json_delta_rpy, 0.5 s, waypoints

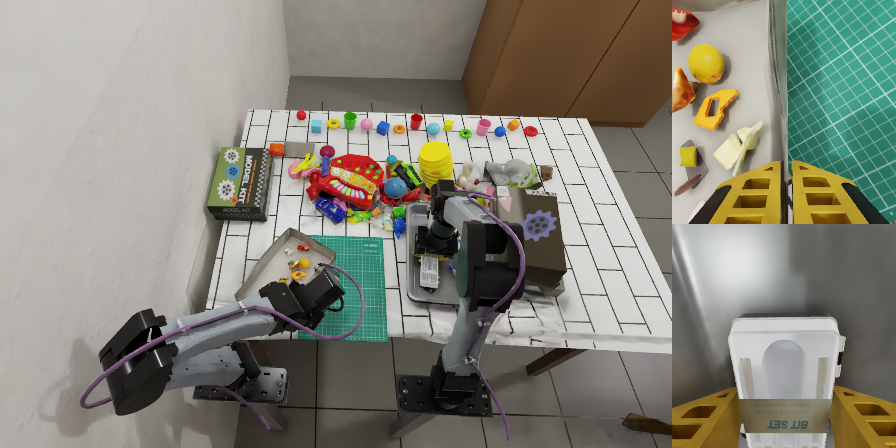R 355 -222 20, 4 1 -100, -10 -100 -1, 46. L 186 93 72, 54 -2 -84, -47 -83 -28, 2. Camera -177 14 946, 55 2 -83, 6 -100 1

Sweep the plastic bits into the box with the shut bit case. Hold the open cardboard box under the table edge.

{"right": {"position": {"x": 0.5, "y": 0.6, "z": -3.0}, "rotation": {"roll": 0.1, "pitch": -0.4, "yaw": -0.1}, "grip": 0.00}, "left": {"position": {"x": 58.4, "y": 55.3, "z": -1.3}, "rotation": {"roll": -1.8, "pitch": -0.9, "yaw": 16.2}, "grip": 0.01}}
